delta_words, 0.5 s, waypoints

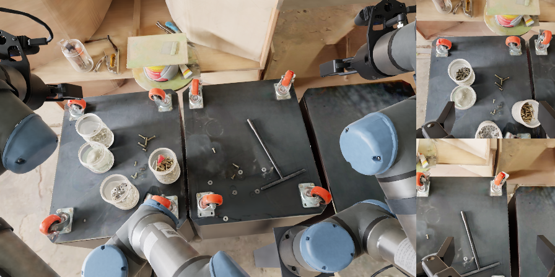R 312 522 425, -5 86 50, 99 -1 11, 88. L -359 527 360, -2 87 48, 100 -2 8, 88. Camera 1074, -2 90 43, 100 2 0

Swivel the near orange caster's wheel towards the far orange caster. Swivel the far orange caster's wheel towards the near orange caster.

R left 14 down 2 away 20 tipnear 1 ccw 6 tipright 4
